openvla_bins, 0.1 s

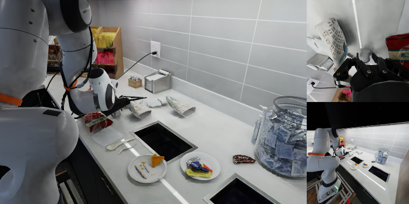R -207 54 1117, 10 52 85, -85 48 -20, 56. Camera 574, 0 -90 -44

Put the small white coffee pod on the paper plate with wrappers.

128 128 128 128 128 128 162
